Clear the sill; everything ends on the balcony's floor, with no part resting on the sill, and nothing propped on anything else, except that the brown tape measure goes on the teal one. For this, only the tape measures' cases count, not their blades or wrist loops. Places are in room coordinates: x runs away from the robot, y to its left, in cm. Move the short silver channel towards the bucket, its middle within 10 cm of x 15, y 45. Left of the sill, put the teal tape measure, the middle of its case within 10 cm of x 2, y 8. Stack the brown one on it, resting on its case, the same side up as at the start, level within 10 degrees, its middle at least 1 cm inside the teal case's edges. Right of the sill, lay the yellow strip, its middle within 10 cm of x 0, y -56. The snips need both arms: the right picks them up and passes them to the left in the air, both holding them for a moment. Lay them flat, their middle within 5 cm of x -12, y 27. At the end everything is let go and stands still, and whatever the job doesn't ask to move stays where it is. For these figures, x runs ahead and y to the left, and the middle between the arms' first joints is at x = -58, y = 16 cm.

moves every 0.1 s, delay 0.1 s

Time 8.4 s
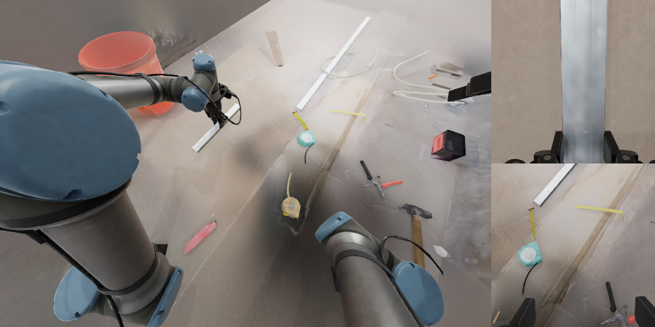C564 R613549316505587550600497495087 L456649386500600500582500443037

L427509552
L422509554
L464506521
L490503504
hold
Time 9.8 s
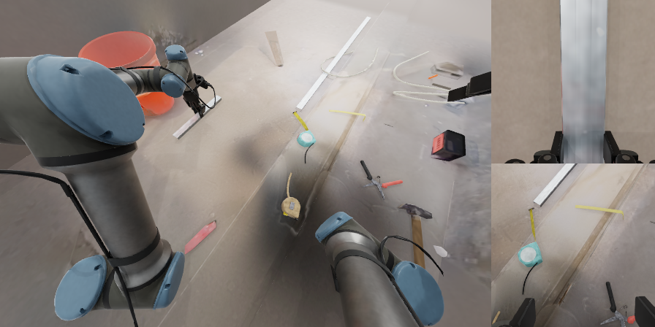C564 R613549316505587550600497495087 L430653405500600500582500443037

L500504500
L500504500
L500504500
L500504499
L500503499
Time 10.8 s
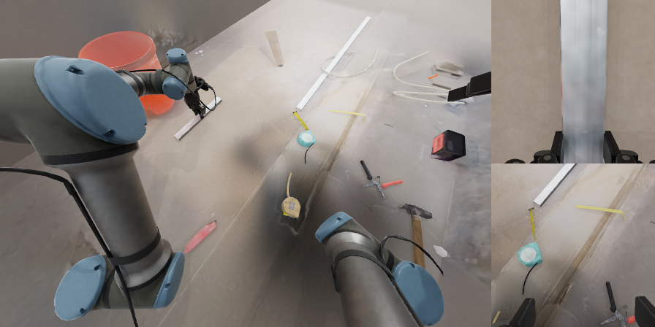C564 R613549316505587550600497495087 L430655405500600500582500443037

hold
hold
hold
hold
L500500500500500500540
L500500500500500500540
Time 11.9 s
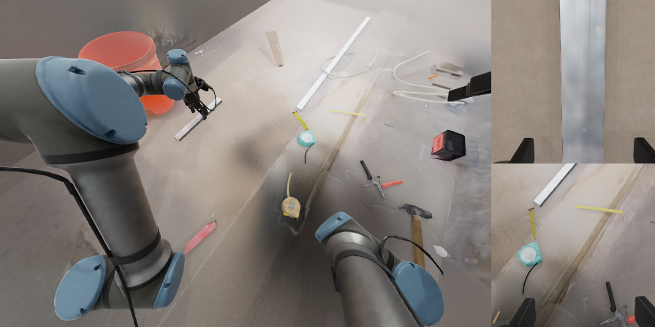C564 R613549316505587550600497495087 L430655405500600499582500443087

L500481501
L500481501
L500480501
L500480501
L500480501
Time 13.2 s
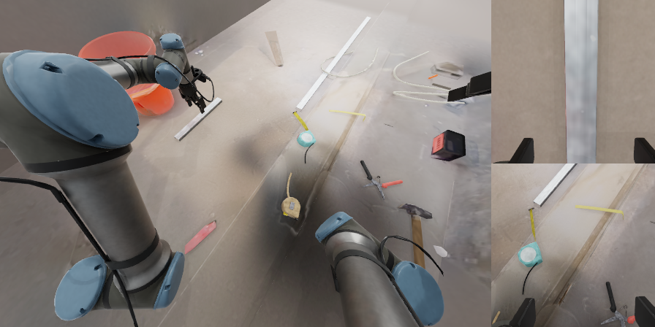C564 R613549316505587550600497495087 L430644405500600500582500443087

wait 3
R500503503
R502511511497498501500
R502523523494497503500
R501538536490495504500
R495551547488494504500
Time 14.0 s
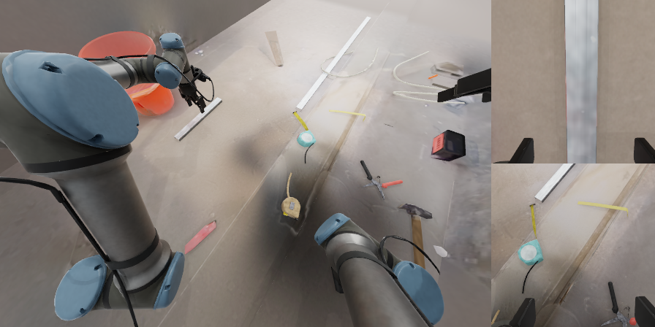C564 R613556323501589545600500498087 L430644405500600500582500443087

R487565555486492503500
R476578559485491502500
R465589558484490501500
R454597553483490499500
R446601544483490498500
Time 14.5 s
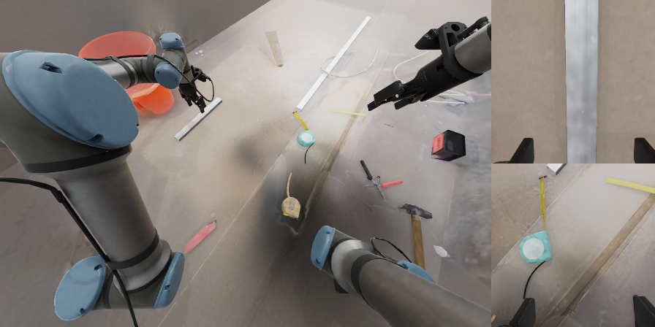C564 R604587346494597524599504511087 L430644405500600500582500443087

R441599534485490496500
R442592523487491495500
R448580513490492495500
R459562506492494496500
R474539502495496497500
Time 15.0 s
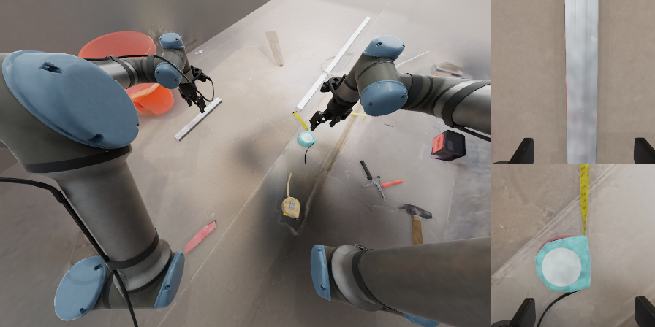C564 R580628358498600503597501524087 L430644405500600500582500443087

R488518500498498498500
R497505501
hold
hold
hold
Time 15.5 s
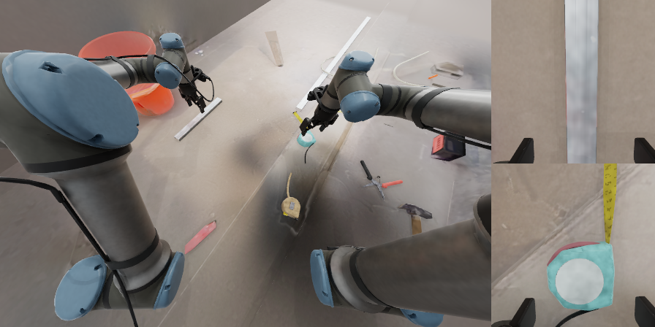C564 R575635358500600500596500526087 L430644405500600500582500443087

R499506501
R499511503
R498515503
R498514503
R498513502
R498512502
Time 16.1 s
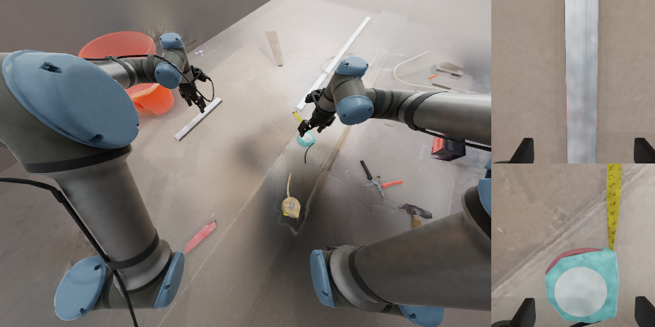C564 R574639359500600500596500527087 L430644405500600500582500443087

R499508501
R499508501
R500507500
R500509500
R500508499
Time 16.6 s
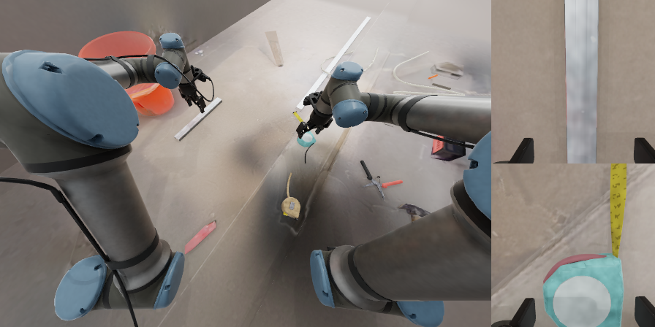C564 R574643360500600500596500527087 L430644405500600500582500443087

R500508499
R500507499
R500506500
R500505500
R500505500
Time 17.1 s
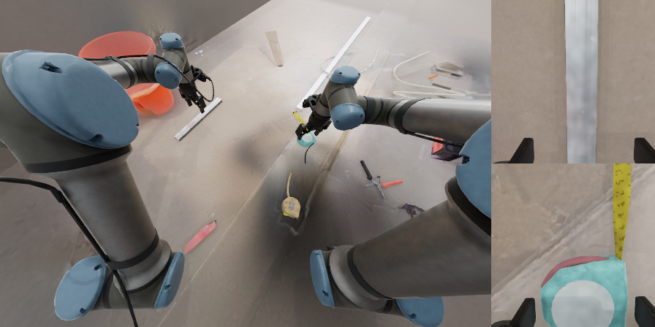C564 R574646360500600500596500527087 L430644405500600500582500443087

R500505499
R500505499
R500504499
R500503500
R500503500
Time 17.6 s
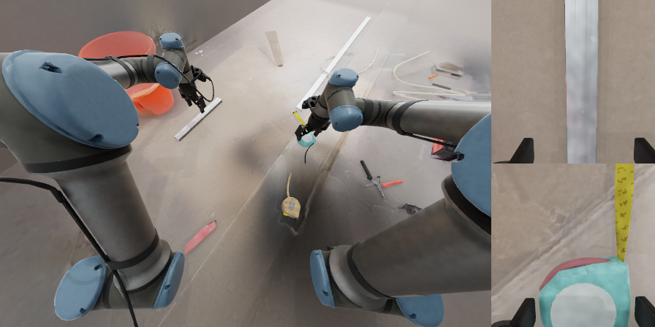C564 R574648360500600500596500527087 L430644405500600500582500443087

R500504500
R500504500
R500504499
R500503499
R500503499
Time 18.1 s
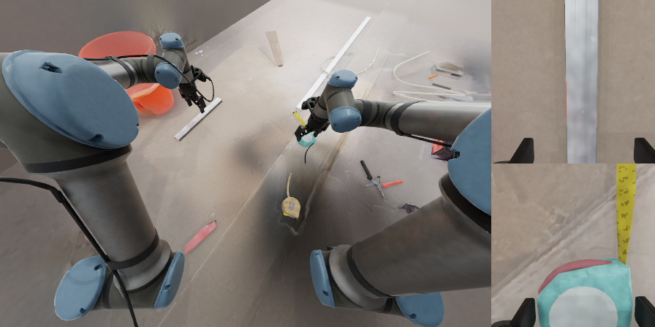C564 R574649360500600500596500527087 L430644405500600500582500443087

R500504500
R500504500
R500503499
hold
hold
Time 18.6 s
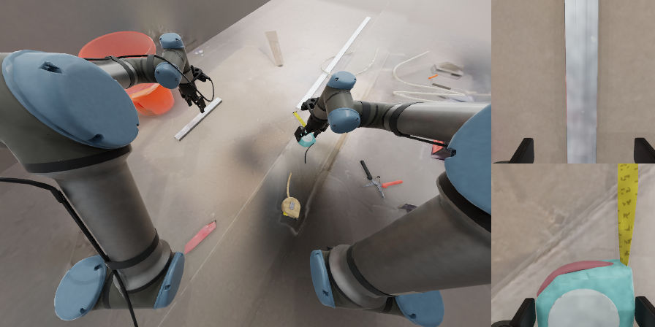C564 R574650360500600500596500527087 L430644405500600500582500443087

hold
hold
R500500500500501500460
R500500500500501500460
R500500500500501500460
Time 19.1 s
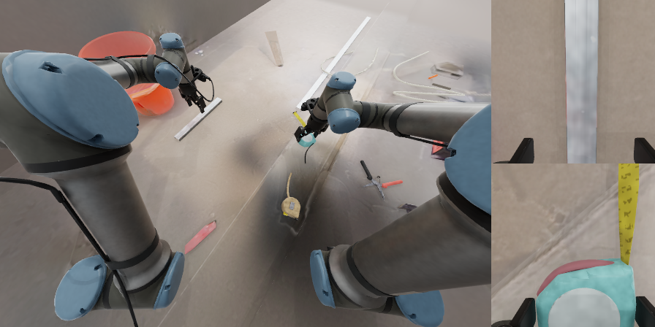C564 R574650360500600500597500526078 L430644405500600500582500443087

R500499500500500501460
R500493500500500501460
R500487500499500500460
R500483501
R500482502
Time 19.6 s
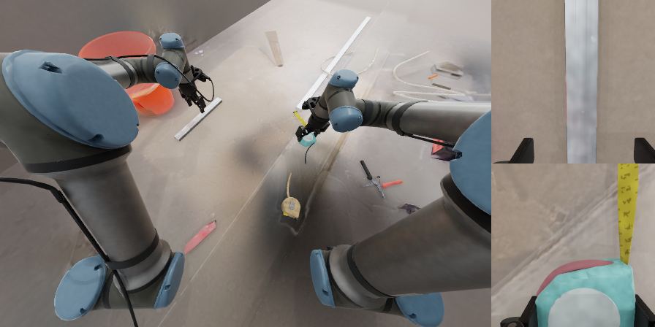C564 R574647360500600499597500526078 L430644405500600500582500443087

R500482501
R499481501
R499484500
R500490501
R500496501
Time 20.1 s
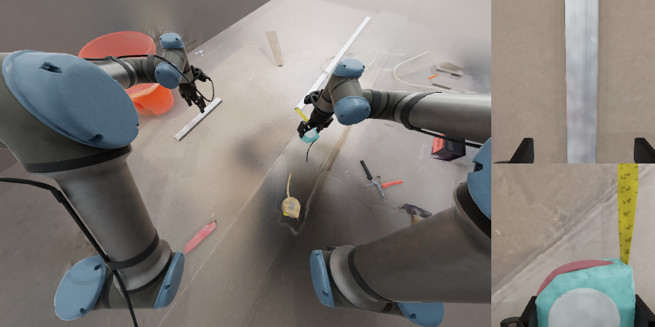C564 R574640360500600499597500526078 L430644405500600500582500443087

hold
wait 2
R485501508
R446506525
R393513540
R353521540
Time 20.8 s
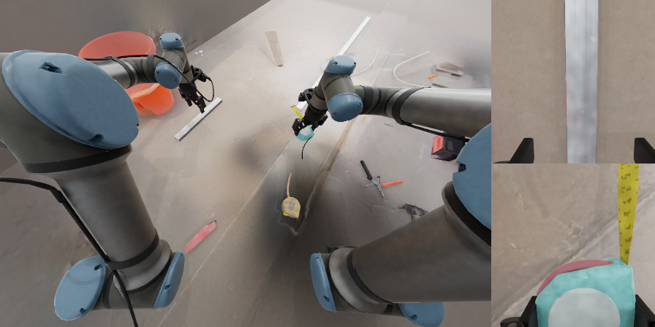C564 R563641365500600500597500526078 L430644405500600500582500443087

R396516522
R405518509
R434513502
R441511501
R485504499
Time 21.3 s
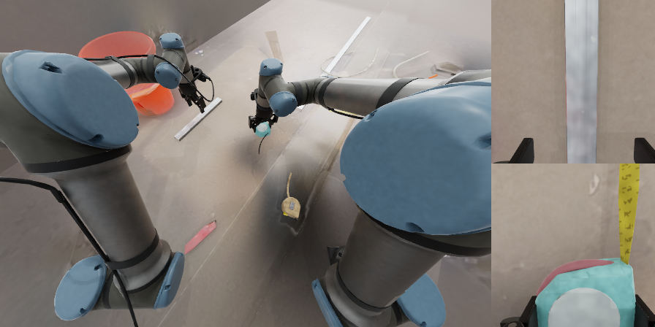C564 R516648374500600500597500526078 L430644405500600500582500443087

hold
hold
hold
R500504499
R500507499
R500509500
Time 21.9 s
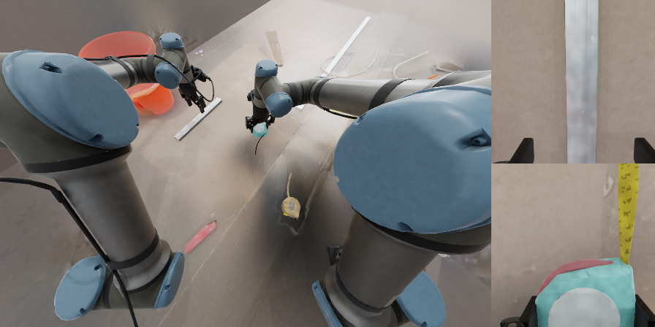C564 R515649374500600499597500526078 L430644405500600500582500443087

R500509500
R500508500
R500507499
R500507500
R500506500
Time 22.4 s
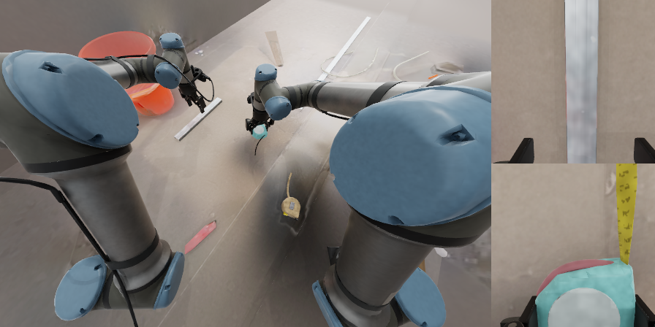C564 R515652374500600499597500526078 L430644405500600500582500443087

R500506500
R500505499
R500505499
R500504499
R500504500
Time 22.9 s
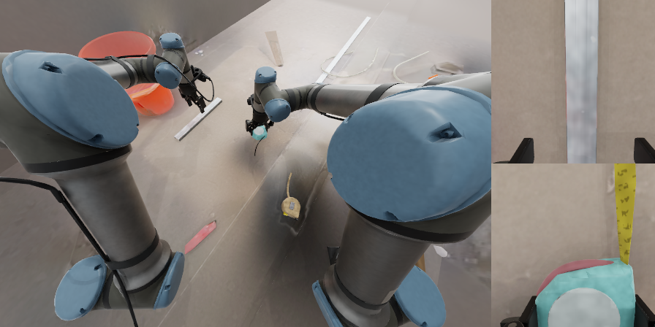C564 R515654374500600499597500526078 L430644405500600500582500443087

R500504500
R500504500
R500503500
R500503499
R500503499
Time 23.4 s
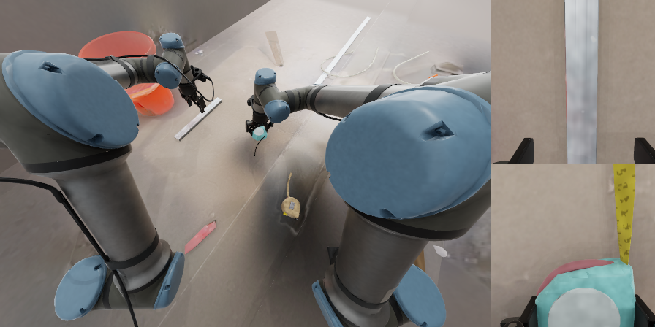C564 R515656374500600499597500526078 L430644405500600500582500443087

R500504499
R500504500
R500504500
R500503500
R500502500
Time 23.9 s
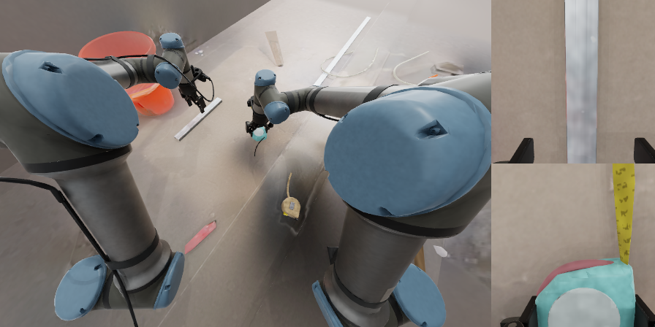C564 R515657374500600499597500526078 L430644405500600500582500443087

hold
hold
hold
R500501500500500500514
R500500500500500500510
R500499500500500500510
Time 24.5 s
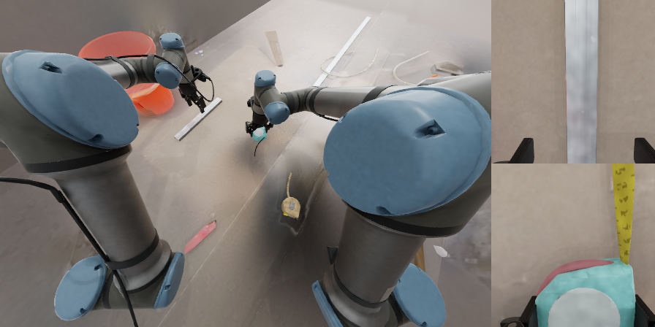C564 R515657374500600499597500526079 L430644405500600500582500443087

R500498500500500500508
R500492500
R500486500
R500480501
R500480501
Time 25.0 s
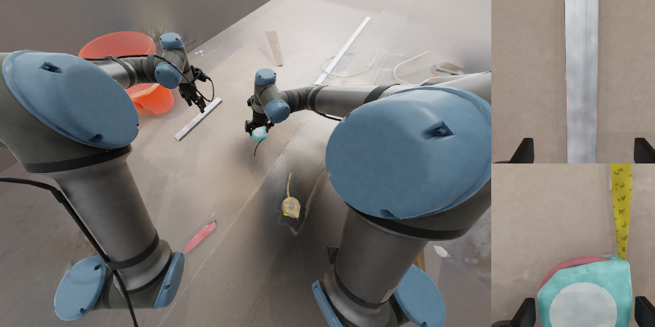C564 R515655373500600499597500526087 L430644405500600500582500443087

R500481501
R500481501
R500481501
R500480501
R500486501
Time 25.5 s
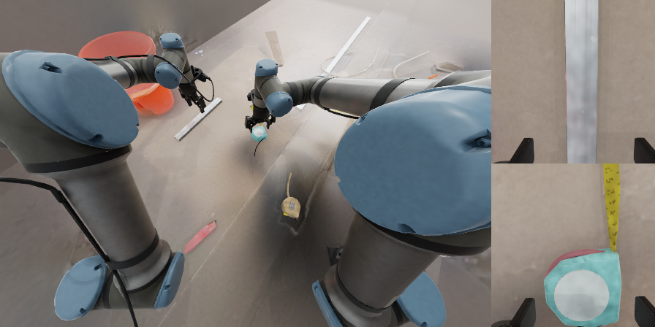C564 R515648373500600499597500526087 L430644405500600500582500443087

R500492501
R500498501
R500498501
R500498501
hold
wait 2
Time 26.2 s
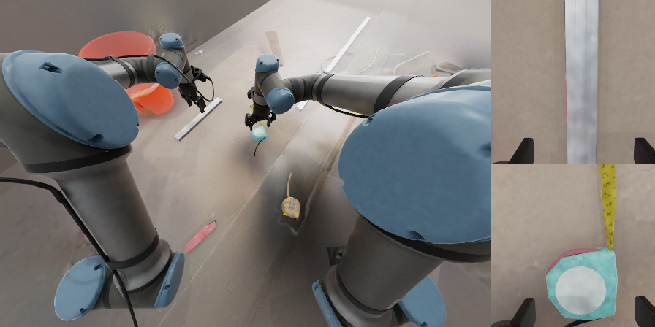C564 R515645374500600499597500526087 L430644405500600500582500443087

hold
R501497496
R505489485500503500500
R511479468500507500500
R517470451500511500500
R522464435500513500500
R527463421501515500500
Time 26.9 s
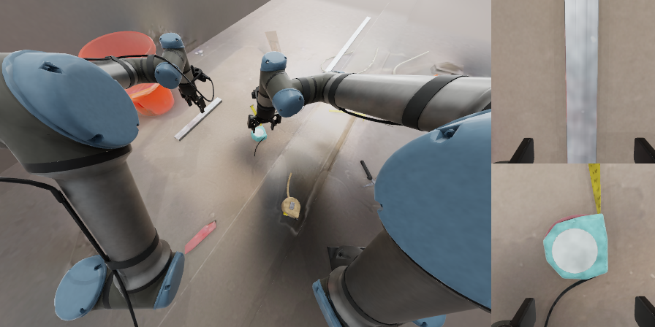C564 R519637361500600500599500517087 L430644405500600500582500443087

R530467408500517500500
R532475401500519500500
R532485397500519500500
R532496395500519500500
R530506398500518500500
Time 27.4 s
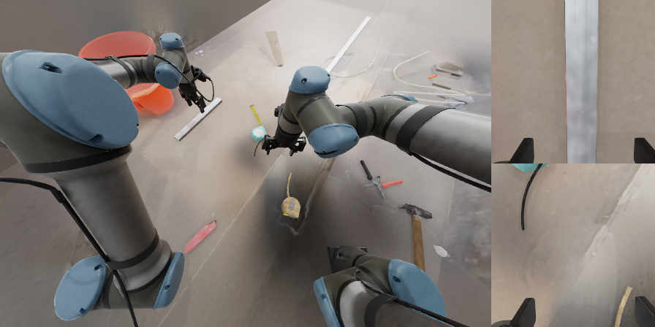C564 R534625314500600500599500487087 L430644405500600500582500443087

R527514407500517500500
R524520418500515500500
R519522433500513500500
R514520450500510500500
R508514469500507500500
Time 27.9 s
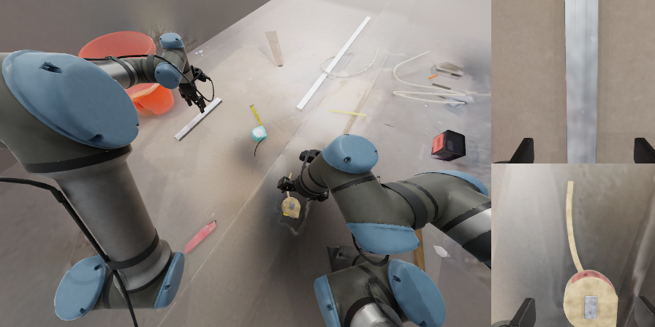C564 R543631282500600500594500467087 L430644405500600500582500443087

R504507486
R501503496
hold
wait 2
R499507499
R497512499500499500500
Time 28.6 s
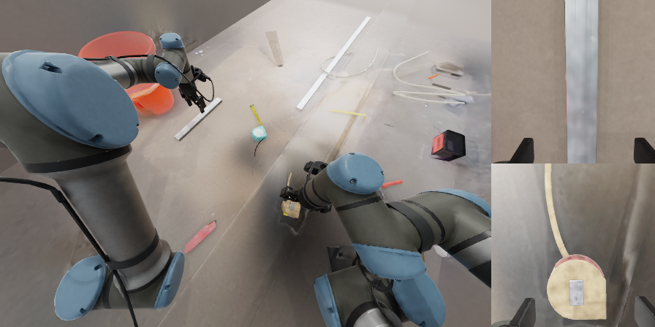C564 R545634276500600500593500462087 L430644405500600500582500443087

R496515498
R496514498500498500500
R497512498
R497511499
R498507499
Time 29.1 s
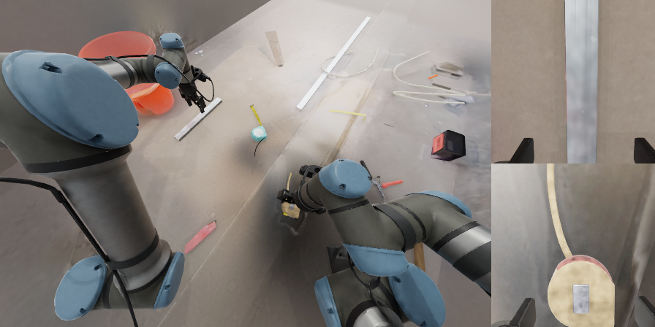C564 R543640276500600500593500464087 L430644405500600500582500443087

R499507499
R500507499
R500509500
R500508500
R500507500
